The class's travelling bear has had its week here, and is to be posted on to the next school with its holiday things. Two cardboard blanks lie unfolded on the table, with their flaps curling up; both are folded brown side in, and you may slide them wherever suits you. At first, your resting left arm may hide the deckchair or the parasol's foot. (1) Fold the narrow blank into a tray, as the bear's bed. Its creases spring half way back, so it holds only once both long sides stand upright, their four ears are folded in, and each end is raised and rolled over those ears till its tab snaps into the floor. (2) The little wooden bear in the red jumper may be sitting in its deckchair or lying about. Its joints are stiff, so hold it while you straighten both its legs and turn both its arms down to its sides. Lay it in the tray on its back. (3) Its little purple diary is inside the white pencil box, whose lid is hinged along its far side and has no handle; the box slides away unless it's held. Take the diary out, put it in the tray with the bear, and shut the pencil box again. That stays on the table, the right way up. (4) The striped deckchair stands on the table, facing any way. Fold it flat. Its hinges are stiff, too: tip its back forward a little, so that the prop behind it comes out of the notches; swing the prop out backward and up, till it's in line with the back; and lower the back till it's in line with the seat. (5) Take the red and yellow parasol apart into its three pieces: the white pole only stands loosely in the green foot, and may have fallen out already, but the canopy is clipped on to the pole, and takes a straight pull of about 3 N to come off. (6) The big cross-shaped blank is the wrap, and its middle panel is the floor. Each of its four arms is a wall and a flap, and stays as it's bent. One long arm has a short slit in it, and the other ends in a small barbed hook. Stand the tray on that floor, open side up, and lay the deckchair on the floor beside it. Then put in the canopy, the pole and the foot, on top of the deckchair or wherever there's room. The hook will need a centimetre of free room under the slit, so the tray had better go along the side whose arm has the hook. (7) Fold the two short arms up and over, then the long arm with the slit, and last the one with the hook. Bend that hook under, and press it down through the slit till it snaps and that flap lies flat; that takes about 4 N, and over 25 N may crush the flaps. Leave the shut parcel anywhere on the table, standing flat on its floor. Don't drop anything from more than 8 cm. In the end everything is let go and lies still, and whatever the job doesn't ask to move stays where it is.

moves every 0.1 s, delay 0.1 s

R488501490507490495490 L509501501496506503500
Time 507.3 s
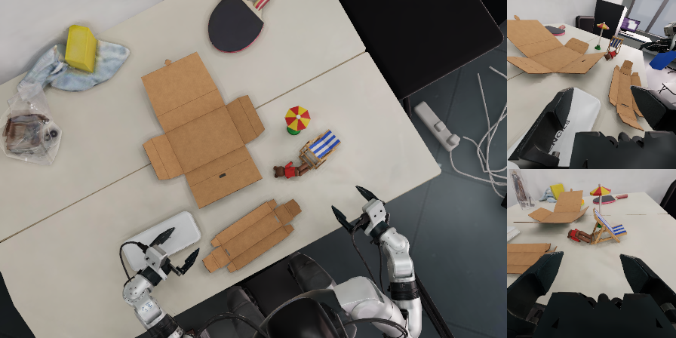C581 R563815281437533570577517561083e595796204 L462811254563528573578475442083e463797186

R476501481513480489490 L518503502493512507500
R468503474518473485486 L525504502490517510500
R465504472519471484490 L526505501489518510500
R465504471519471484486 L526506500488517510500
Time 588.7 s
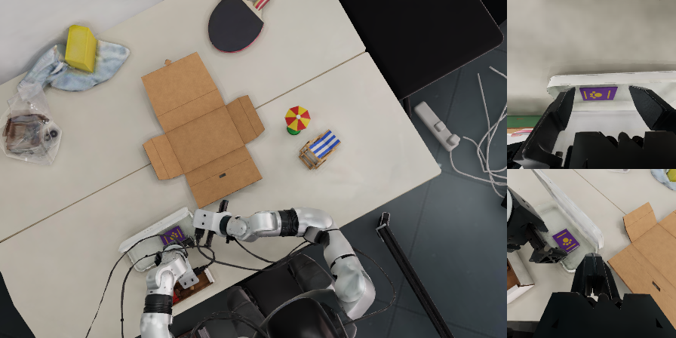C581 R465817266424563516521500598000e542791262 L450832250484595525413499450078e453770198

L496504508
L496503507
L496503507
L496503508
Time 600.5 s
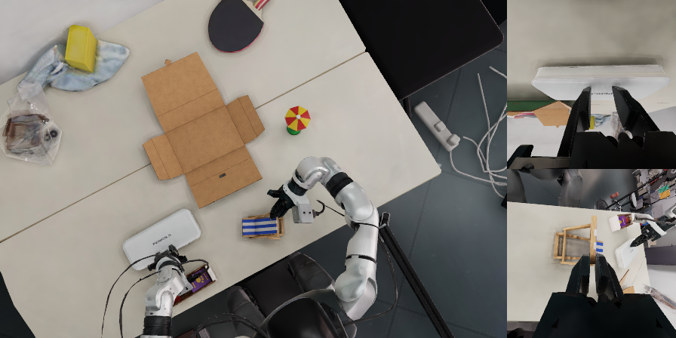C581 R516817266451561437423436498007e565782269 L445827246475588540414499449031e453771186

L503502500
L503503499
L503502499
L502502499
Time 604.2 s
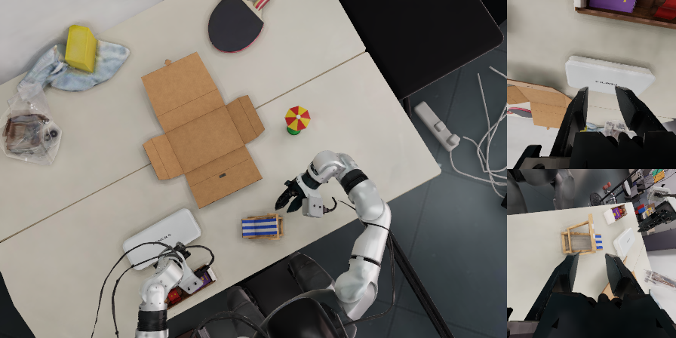C581 R522812271442558443422441519040e573775269 L454813246491597523426509433040e453766192

R512511490484530490512 L537493512488479476508
R509513490484531491508 L536496513489478477506
R504516489484531491511 L534500514489478478509
R501518488483531491508 L533502515489478478506
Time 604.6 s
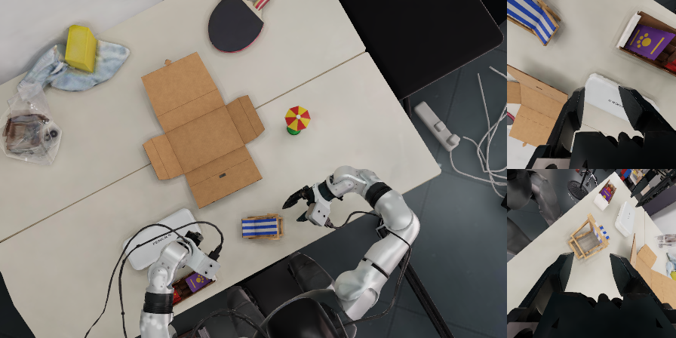C581 R528815269429556458431457558054e586769263 L468813250515599508448514416050e454768201

R498520488483532490512 L532505517489478478508e507503521
R497520489483533490509 L531507517489478478506e507503520
R495520489482533490512 L530511517489479478509
R495520488482533490508 L529513518489479478506
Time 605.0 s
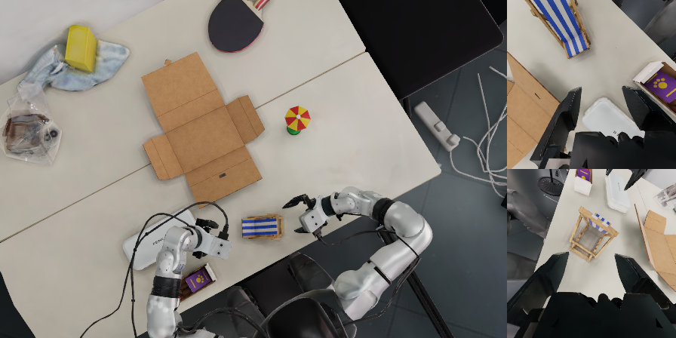C581 R526822265421558480461479590071e591765259 L482818255542591499477509403062e457772209

R495520489482533490511 L527515518489479478508
R496520488482533489508 L524515519489478478506
R499515491487521492500 L514506515494485486500
R501509491492508496500 L504497511499492494500
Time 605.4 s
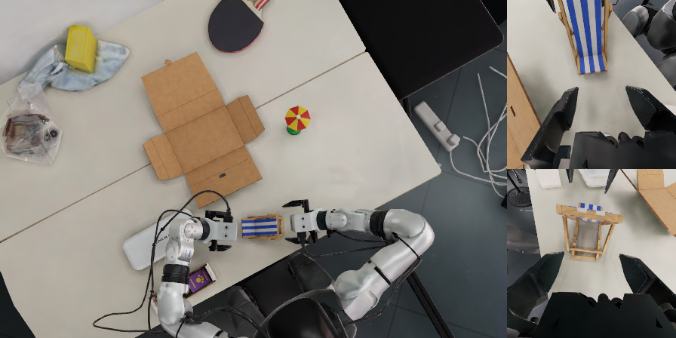C581 R524826264423564497493496600081e591765259 L491825258561579497498498400069e460779214

R502505495497502498500 L499492508502497498500
R501503494 L500492507502498499500
R501503494 L501491506503499499500
R501503495 L501491506503499499500
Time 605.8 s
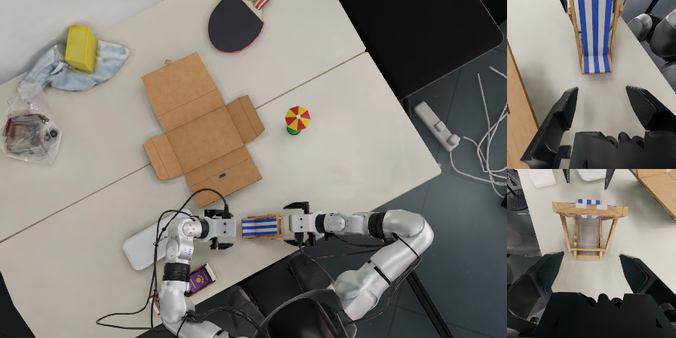C581 R524827263425566499498499600081e591765259 L491826259563577499502497400069e461780214

R501503496 L501492505
R500501498 L500495503
L499497502
L500499501
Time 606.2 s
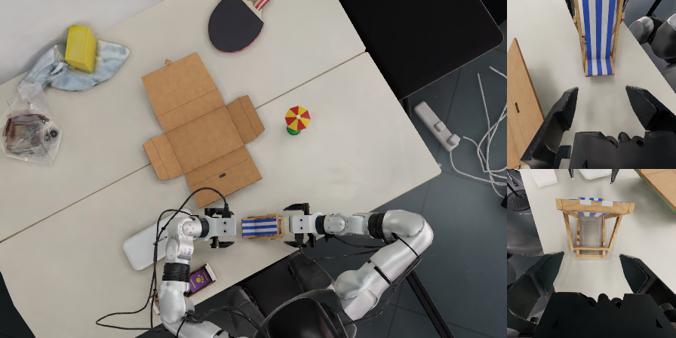C581 R525828262425566498498501600081e591766259 L491824260564577501503499400069e461779214

hold
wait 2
R497503500500499500500 L505504500
R493506500500498500500 L509507500500498500500
R492508501 L513510499499497500500
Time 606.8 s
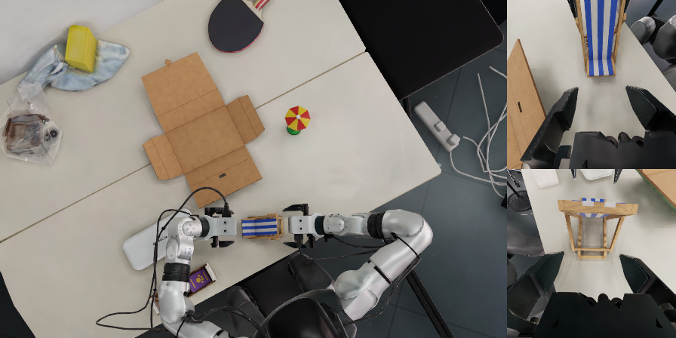C581 R523829261425566496497502600081e590767260 L492824261564577503504500400069e461779214

R493508503501498500500 L512512497
R495506503 L509510497
R495505504 L507510498
R494504503 L506510498
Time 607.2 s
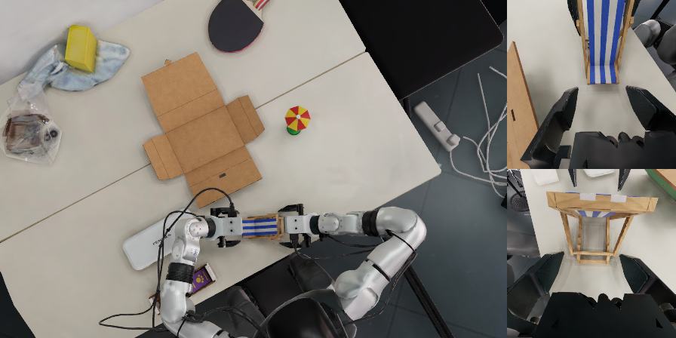C581 R521831261425566495496503600081e589770261 L495826261564576504507500400069e461780214

R494504503 L505510498
R495504503 L504510497
R494504503 L504510497
R494503503 L504510497
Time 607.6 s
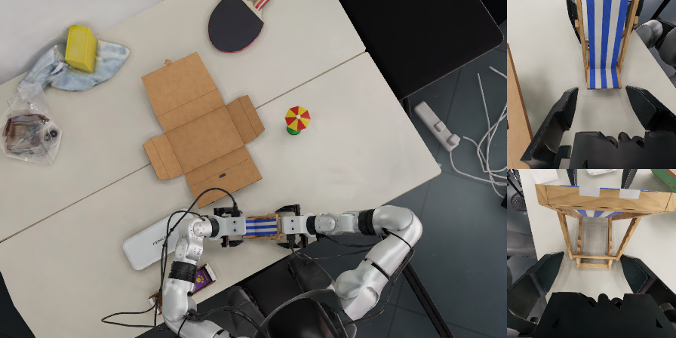C581 R519833261425566494495503600081e587772262 L497829261565576504507499400069e462782215

R496502503 L504508498
R498500504 L502506498
R499499503 L500505497
R499498503 L500504497
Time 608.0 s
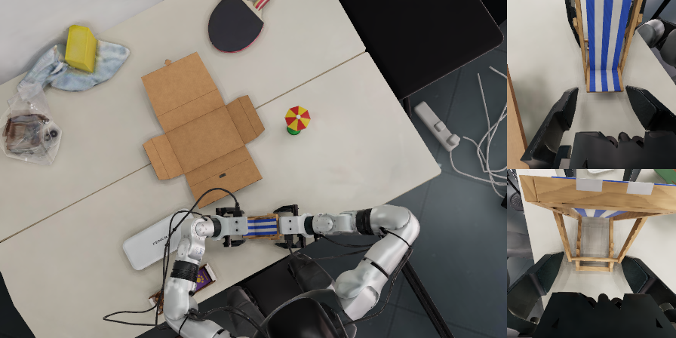C581 R518834261425566494495503600081e586773263 L498829261565576504507499400069e462782215

R499498503 L500504497
R499498503 L500504497
R499499502 L500503498
R500499502 L500502498
hold
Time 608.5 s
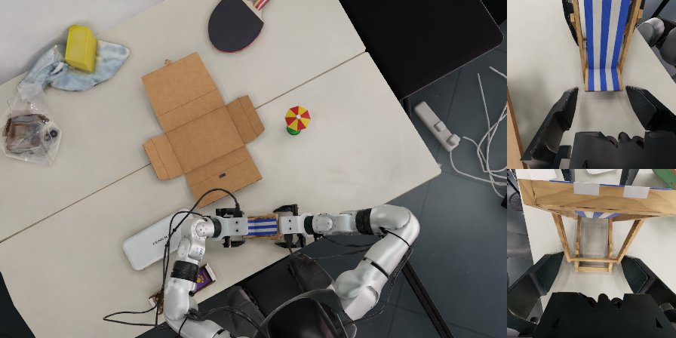C581 R518834261425566495495502600081e586773263 L498830261564577503506499400069e462782215

hold
hold
R500500501501500500476 L500500500500499500469
R500500500501500500476 L500500500500499500469
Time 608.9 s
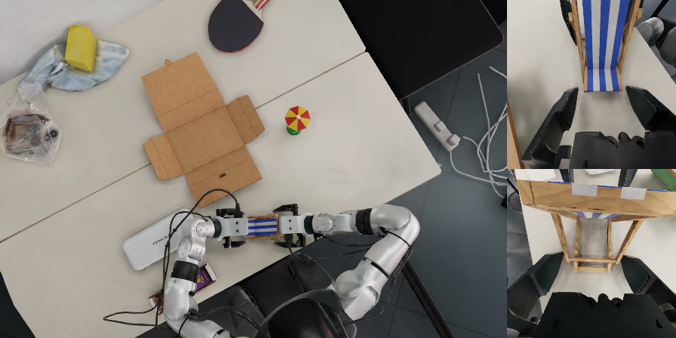C581 R518834261425566495495502600076e586773263 L498830261564577503506499400063e462783215

R500500500500500500487 L500500500500499500481
R500500500500500500489 L499500501500500500488
R500500500500500500489 L499500501500500500488
R500500500500500500489 L499500501500500500488
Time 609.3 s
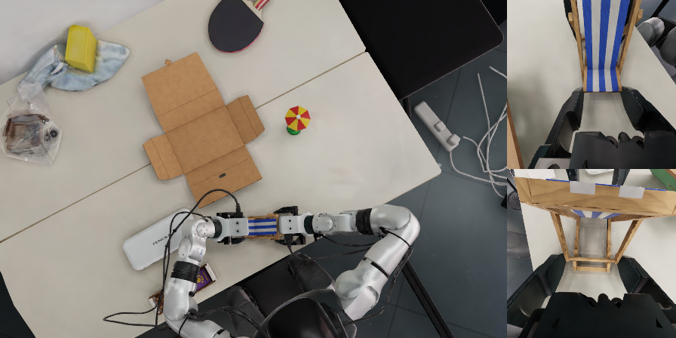C581 R518834261425566496495501600069e586773263 L499831261564577503506499400051e462783215

hold
hold
hold
hold
R499496500500500497490 L500498500
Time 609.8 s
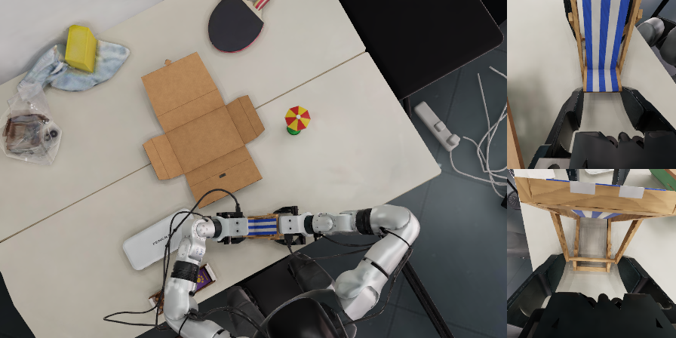C581 R518834261425566496495501600069e586773263 L498831261564577503506499400051e462783215

R499493500500499494490 L500497500500498500490
R498490499500498492490 L500496499
R497489498499499492490 L499496499
R505490501500497485490 L500497498500496500490
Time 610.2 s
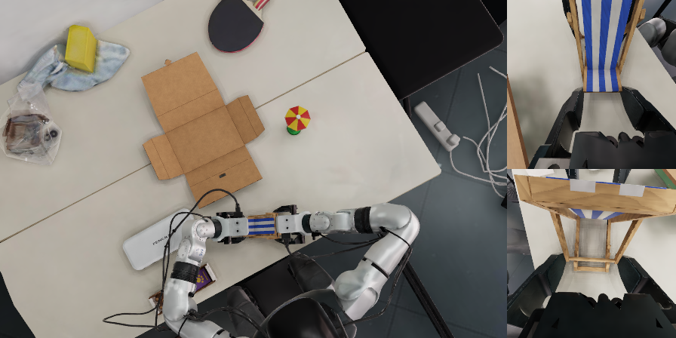C581 R518832262430571496494500600069e585770264 L498830261564577505508500400051e462782214

R513492502501494478490 L500499497499493500490
R520493505502491475490 L500501496499490499490
R523496506502490474490 L499503495499489498490
R521496508502490478490 L498504494499489497490
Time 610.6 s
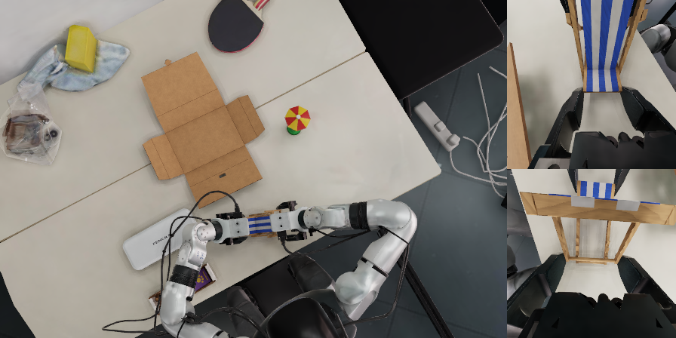C581 R523828265453588494484498599069e582764266 L499828261565575512517501401051e460782211

R520495510502490482490 L498504494499488496490
R518497512501490487490 L498504495500488495490
R515500514501489491490 L497504495501487494490
R514507514501490494490 L496504496502488493490
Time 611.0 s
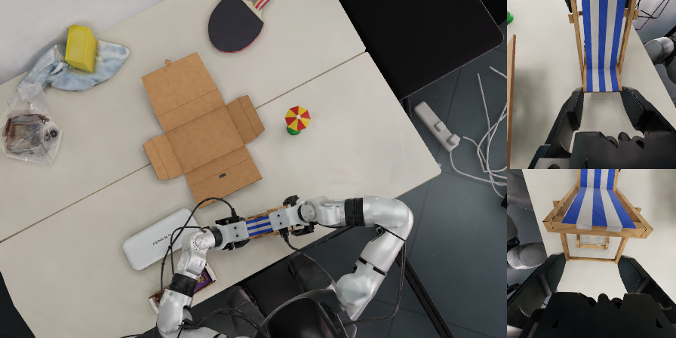C581 R528826267468594490472500596070e579761267 L500829260568570520528500404051e459784207

R513511515501491497490 L496504497502490492490
R513516514501494498490 L496505498503492491490
R514519512501496499490 L495506499503494490490
R510518508 L494509499502496494490
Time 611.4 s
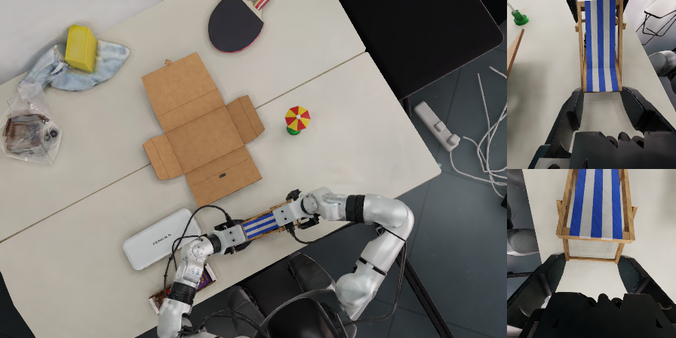C581 R531829271471595487461501592069e580762267 L501830259573561530538500407051e459787202

R508516507 L493511500
R503515503500502498490 L492512499
R498514500499502500490 L493513499
R499510499 L494509498
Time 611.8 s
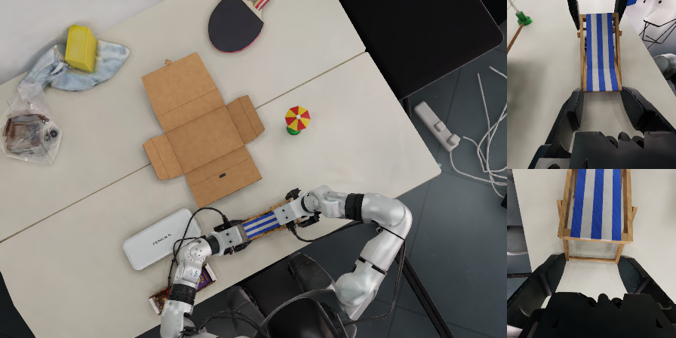C581 R530834272469594486459500591069e579764267 L501833259576557532539499408051e460790201

R501505501 L496505499
R502503501 L496503499
R503503501e502505499 L496503499
R503503501e502505499 L497503499
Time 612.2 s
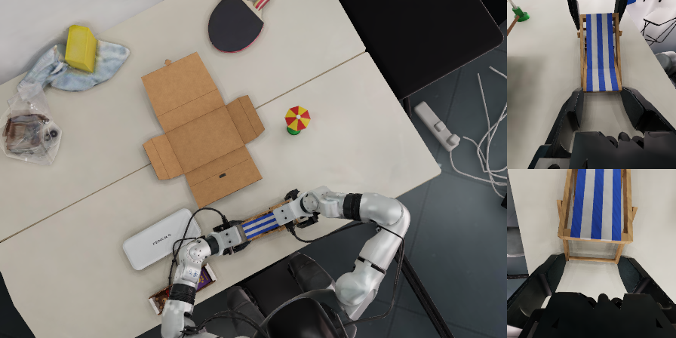C581 R530835271469594486460501592069e579765268 L500834259576558531539499408051e460790201

R502502502 L497503499
R502501502 L497503499
R502501502 L497503499
R502501501 L497502499
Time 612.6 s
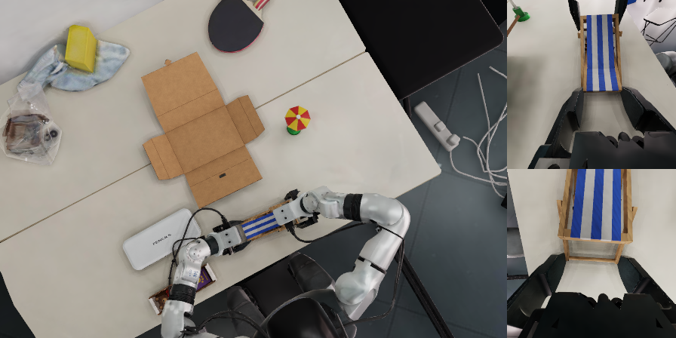C581 R530836271469594486460501592069e579766267 L500834259575557532539499408051e460790201

R502501501 L497502499
R502501501 L498502499
R502501501 L498501499
R502501501 L499501499
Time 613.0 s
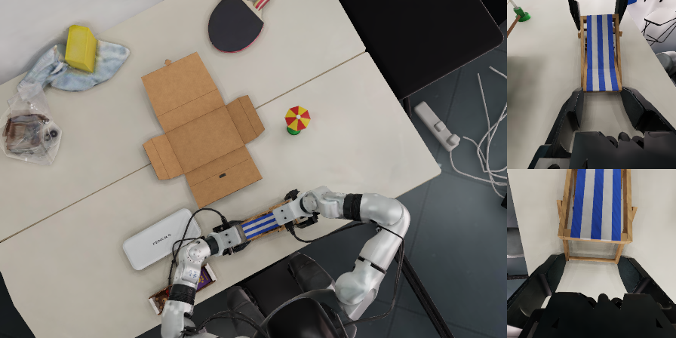C581 R530836271469594485460501592069e579767267 L500834259575557532539500408051e460790201

R502501501
R502501501
R502501500 L499501500499500501526
L499501500499500501526
L503499499500501499517
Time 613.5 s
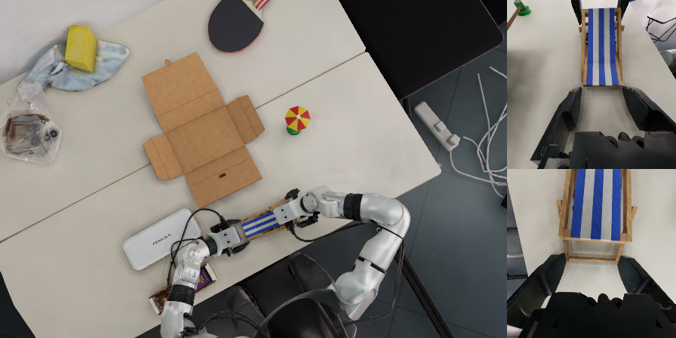C581 R530836272469594486461501592069e579767267 L498835259573559533541499409065e460790201

R499501497 L505498500
R499501497 L505498500
R499501497 L505499499
R499501497 L504499500
R499501497 L503499500
R499501497 L502499500
R499501497 L502499500
R499501497 L502499500
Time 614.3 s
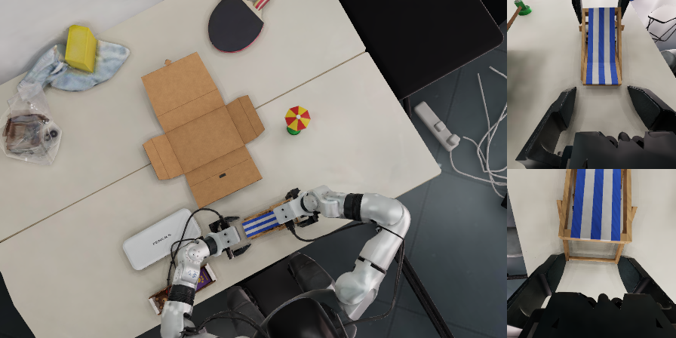C581 R530836272469594486461501592069e579766267 L499835259574559533541499409075e460790201

R499501497
R499501497
R499501497
R499501497
R499501497
R499501497
R499501497
R499501497
R499501497
R499501498 L495489498500501502500
R499501497 L490480496499501504500
R499501497 L494471499
R499501497 L502469503
R499502497 L517476510
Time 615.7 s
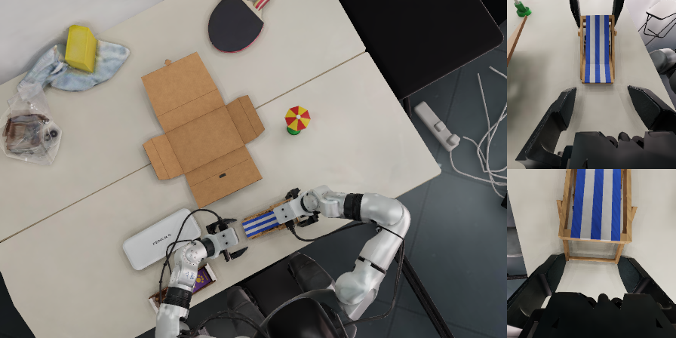C581 R530836272469594486461501592069e579766267 L497830257572563530540498408075e458786200

R499502497 L528483516
R499503497 L530489518
R499503497 L530496517501498500475
R499502497 L529502516501498501475
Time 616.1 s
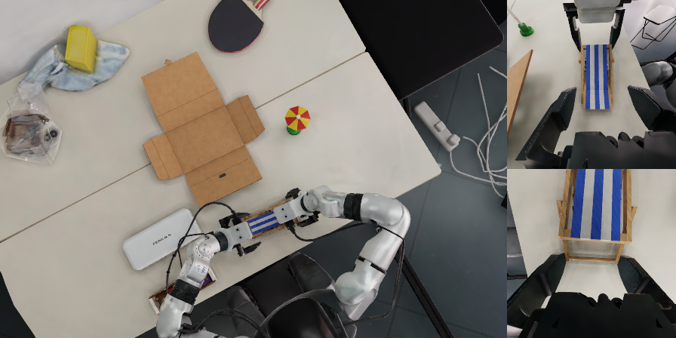C581 R530836272469594486462501592069e579767267 L509824262573562529539498408064e459786206

R499503497 L524503515501498501486
R499503496 L514506512501498501478
R499503497 L508510511501498501479
R499503496 L502511508502498501489
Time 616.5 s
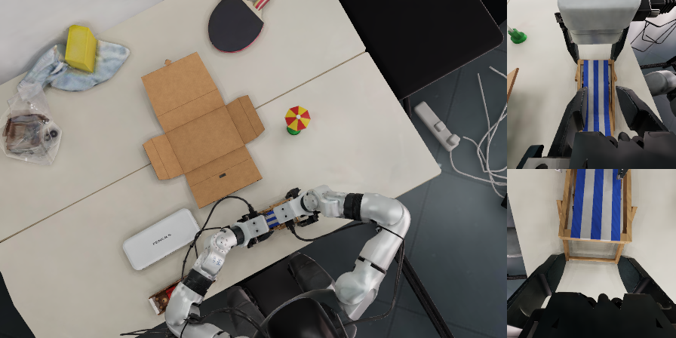C581 R530836272469594486462501592069e579766267 L517827265573562529539496408032e463788211

R499502496 L499511506503499501500
R499502496 L497512504502499502500
R499503496 L496516503501498503500
R498503494 L495517502500498503500
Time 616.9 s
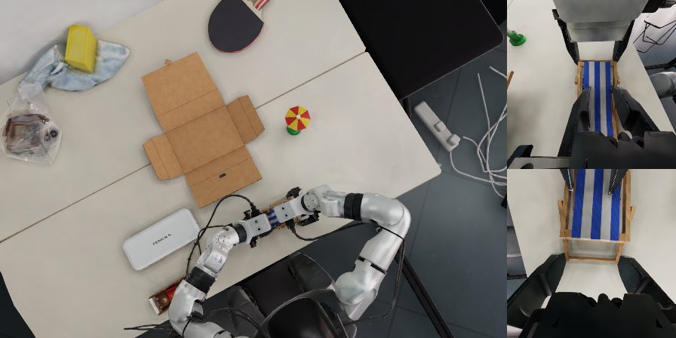C581 R531836273470595487463501593070e579766267 L518828266574560530538499408030e464790212

R497503494 L495514501500498502500
R496503493499497501490 L496513501499498502500
R497503493499497501490 L496512500
R497503493499497501490 L496513500
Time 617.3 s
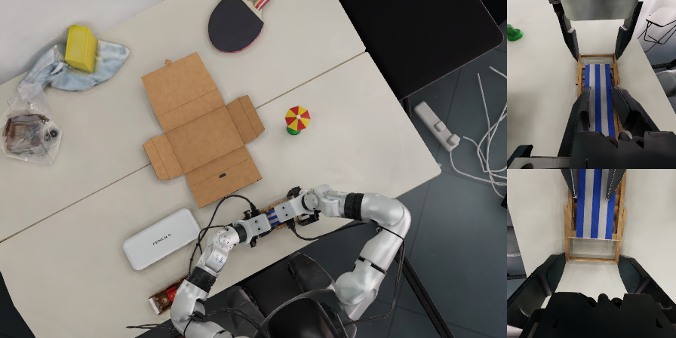C581 R531836273470595487463501593070e579766267 L518832266574560531539498408030e465791211

R496502493499497501490 L495513500
R496502494 L495511500
R497503494 L495509500499499503500
R497503494 L495509499499499503500
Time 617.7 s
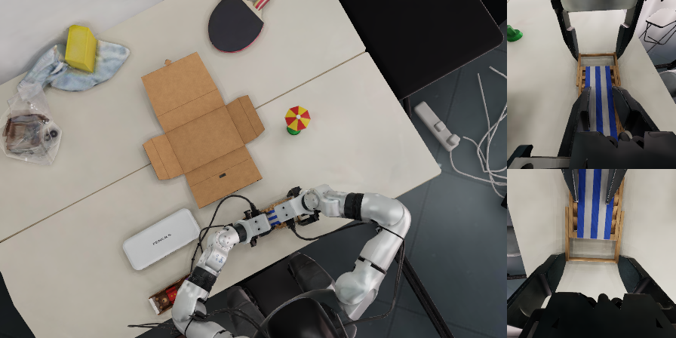C581 R531836273470595487463501593069e579766267 L518833267575559531539500408030e466792211

R497503493 L495509499499498503500
R496502493499497501490 L495509499499498503500
R496502494 L495509499498498503500
R497503494 L495509499498498503500
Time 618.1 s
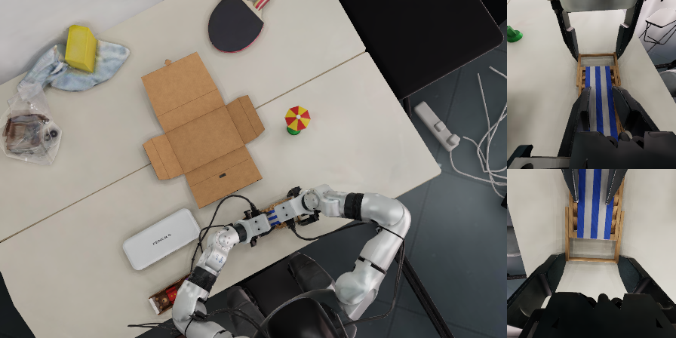C581 R531836273470595487463501593069e579766267 L518833267575558531538500408030e465791211

R497503494 L495509499498498503500
R496503493 L495509499498498503500
R496502493499497501490 L495509499498498503500
R496502494 L495509499498498503500
R497503494 L495509499498498503500
R496503494 L495509499498498503500
R496503493499497501490 L495509499498498503500
R497503493 L495509499498498503500
R498502497 L485489494498498503500
R500502500 L476469488498498503500
R501502500503498492490 L471469486501495510500
R501502499507499482490 L480471491508494514500
R503501498510499475490 L479482493509492519500
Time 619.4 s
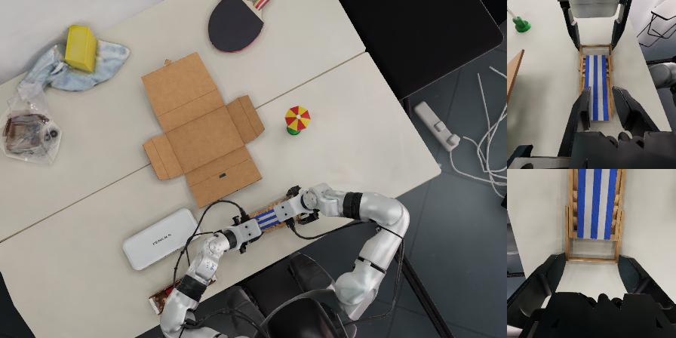C581 R531836274479597490461501592070e576766269 L508826261565568534543503410030e459785206

R504501498510500474490 L476485495510491521500
R511487501506500483490 L474485498510490522500
R517473505502500492490 L472485500510490522500
R527465512501499503490 L471485505510490522500
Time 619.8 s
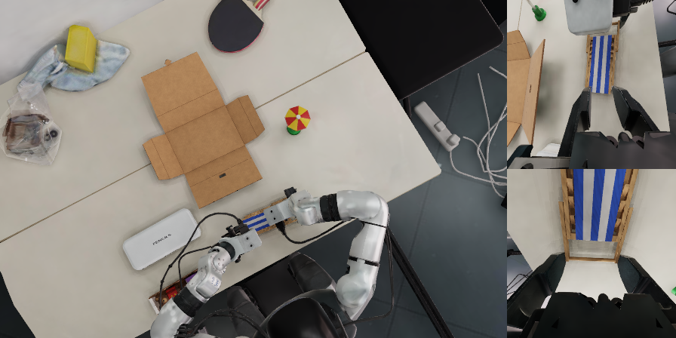C581 R535833276502600500464501593070e569765271 L501823259545577545549521415030e456780203

R529466518503496509490 L470486509510490522500
R535469522504496511490 L474486517510489523500
R533471522504493512490 L478487523509489523500
R533473525505493512490 L485490528509489523500
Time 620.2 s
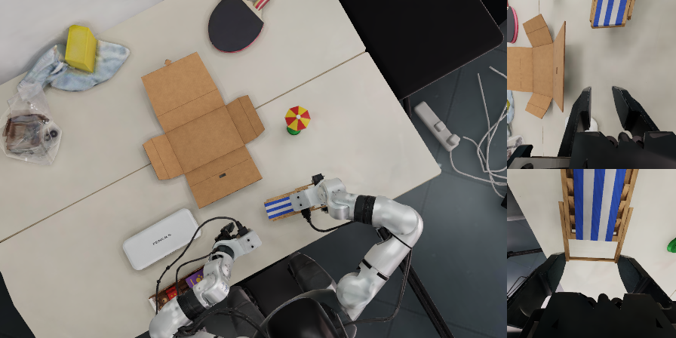C581 R550821284496600505470494595069e584756262 L493819262518581556549542423030e457777207

R534473528506493511490 L486492531509488523500
R535474530506493511490 L492495531509487523505
R537474531506494510490 L494495531510486524505
R538475533506495511490 L501500524507487523500
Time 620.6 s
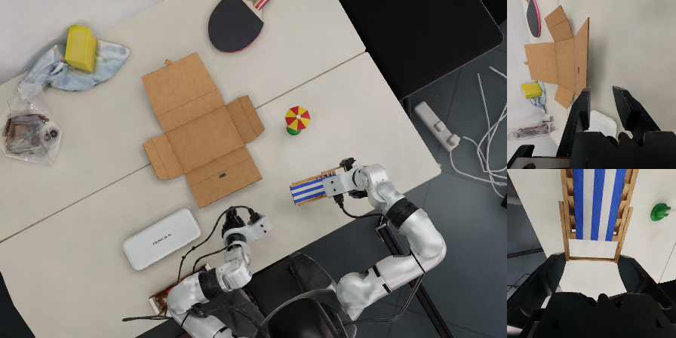C581 R566812294484598511471485594069e594754252 L492816273490575566542563435033e467780221

R539475534506496511490 L505502521506487522500
R523482522504496509490 L506502521507487523500
R504489510503495506490 L507501521508486523500
R494495502502496503490 L500498515506490516500
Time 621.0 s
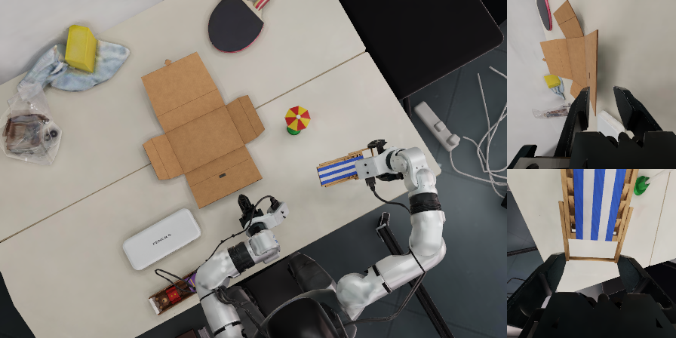C581 R580806304476596516473477593069e594754252 L499818281461562568529579445034e483778233

R491498500501496502490 L492496508504493508500e512492505
R491498500501496502490 L490495504503496503500e499492502
R491498500501496502490 L496497503503498501500
R493497501501496502490 L498498502
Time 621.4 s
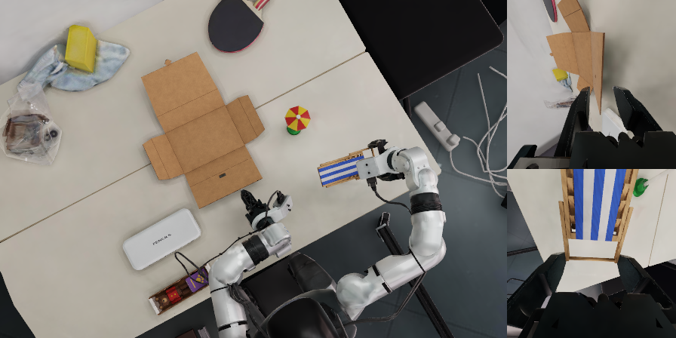C581 R580806304475596516471477593069e594754252 L498818283454558567526581448034e489778235

R494498501501498502490 L498496503
R496498501 L498497503
R498499501 L499498502
hold
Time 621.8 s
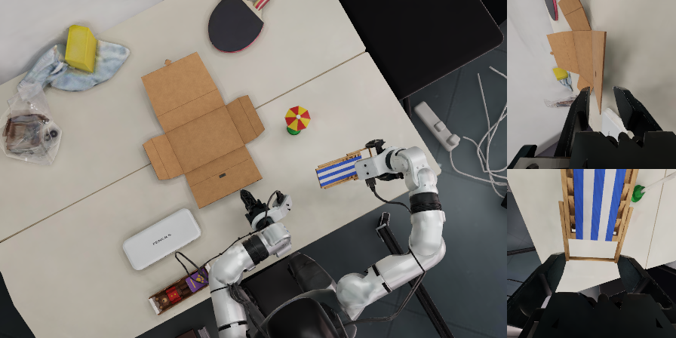C581 R578805304474595516470476592069e594754252 L497818283453557568526582449034e489778235

L499498501
hold
hold
hold
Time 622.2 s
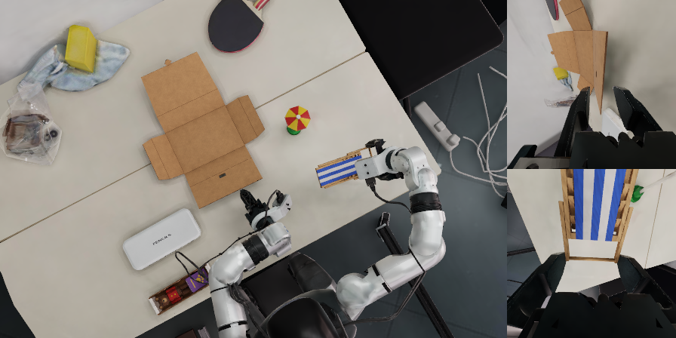C581 R578805305473595516470476592069e594754252 L497817283453556568526582450034e489777235

hold
L497504505
L494508510
L491509514
L491508514e502488503
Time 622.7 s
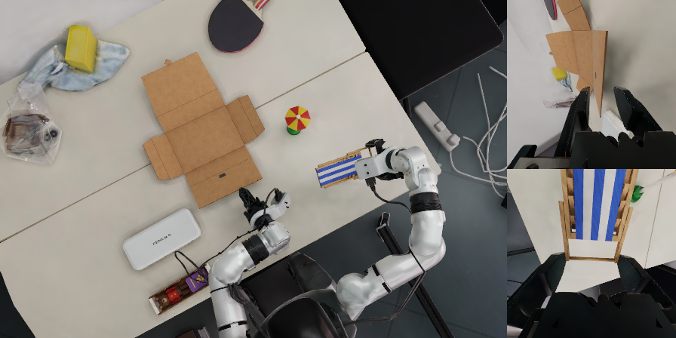C581 R578805305473595516470476592069e594754252 L496819285453557568526582449034e489777235

L493507510500501500500e502488503
L494507508
L495508505
L494504507
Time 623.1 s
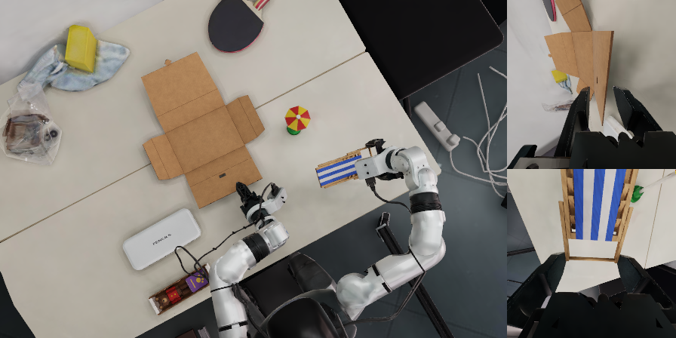C581 R578805305473595516470476592069e594754252 L494821289454557568526582449034e490773236

L496504507
L495503507
L494503507
L496501505
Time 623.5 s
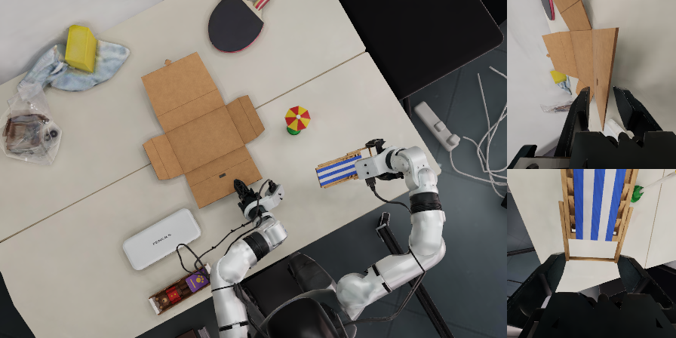C581 R578805305473595516470476592069e594754252 L493823291454557568526582449034e491773236

L497500503
L498499502
L499499502
L499499502
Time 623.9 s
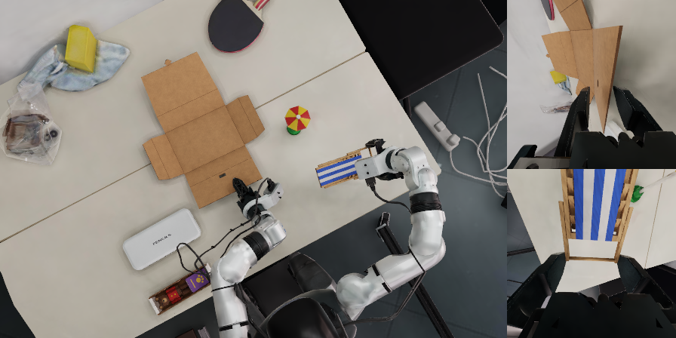C581 R578805305473595516470476592069e594754252 L492823291454557568526582449034e491773236

hold
hold
hold
L500500500500500500466
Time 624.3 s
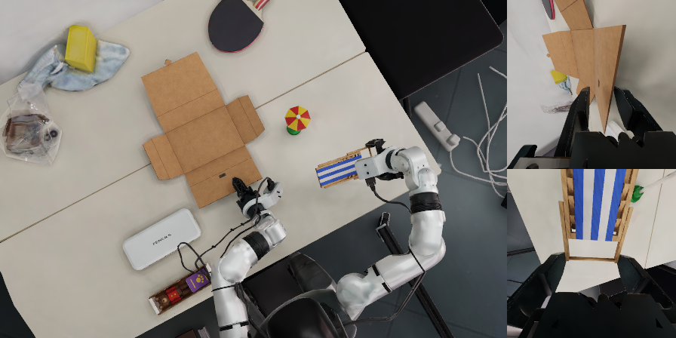C581 R578805305473595516470476592069e594754252 L492823292454557568526582449034e491773236

L500500500500500500466
L500500500500500500480
hold
hold
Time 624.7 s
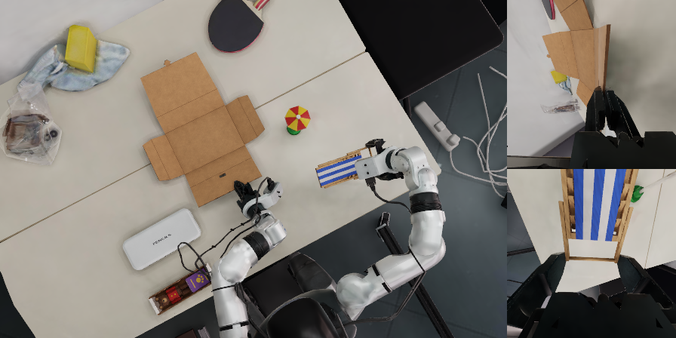C581 R578805305473595516470476592069e594754252 L492823292454557568526582449003e491773236

hold
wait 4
L498497501494501497498
L496494502488501494498
L494494501482503492498
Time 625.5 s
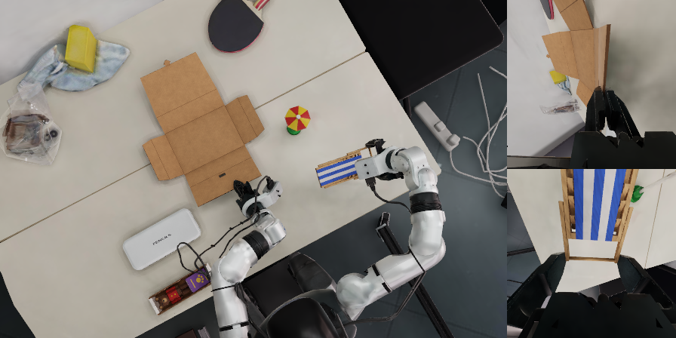C581 R578805305473595516470476592069e594754252 L491822292455560566527580446003e491771237

L493497499480504490498
L488497495480509491498
L484498492480512492498
L479500486483517495498
